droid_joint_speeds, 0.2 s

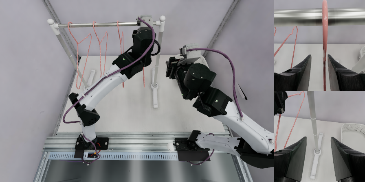R joints 53 61 77 -18 45 1, 276 -135 439, 99 14 -1, 14 -99 2, 46. L joints -52 110 126 -25 -54 -5, 413 2 445, 100 4 -8, 4 -100 -1, 30. Camera -121 11 851, 51 2 -86, 1 -100 -2

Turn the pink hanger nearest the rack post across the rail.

[0.00, 0.00, 0.00, 0.00, 0.00, 0.00, 0.45, 0.02, -0.02, -0.04, 0.03, 0.03, 0.01, 0.65]
